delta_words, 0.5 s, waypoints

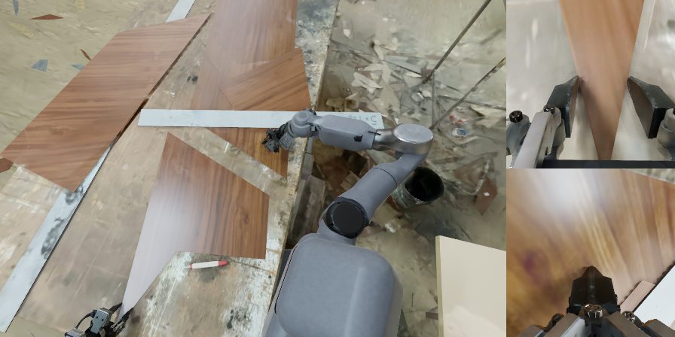R 45 1073 646, -48 84 24, -76 -54 37, 0. L -455 1071 -38, 20 82 54, 94 0 -35, 44. Camera 1083, 0 90 43, 100 0 0

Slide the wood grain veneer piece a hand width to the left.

R right 3 down 3 near 2 tipright 1 L left 9 near 19 tipaway 0 close 44
